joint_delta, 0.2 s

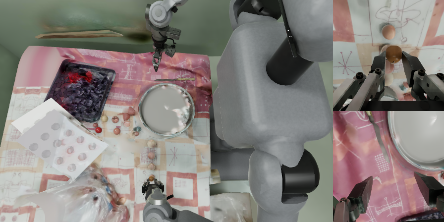R joints -133 -1 69 118 -41 34 -39, 299 -316 141, 8 21 -97, 23 95 22, 66. L joints 68 -38 -17 -112 -155 -20 -73, 331 252 86, 13 -30 -94, 99 4 13, 24. Camera 261 208 1064, 0 -29 -96, -100 1 0

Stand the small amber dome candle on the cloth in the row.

R500500500500500500500501 L477496496569482526476476
